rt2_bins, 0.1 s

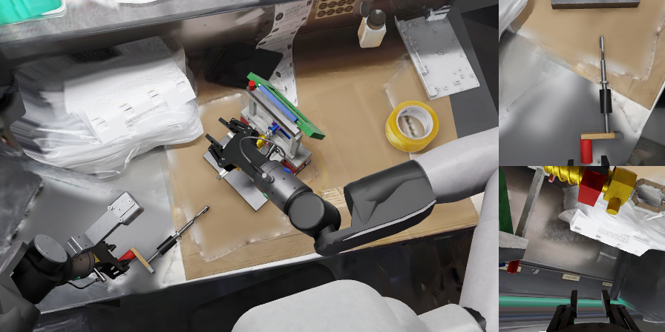R 446 -1 244, 86 35 -36, -46 84 -28, 30. L 327 266 76, 12 -26 -96, -91 -41 0, 36. Camera 108 61 1099, 29 -10 -95, -34 -94 0

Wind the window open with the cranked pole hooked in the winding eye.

0 127 128 128 128 128 128 148 128 128 128 128 128 128 126
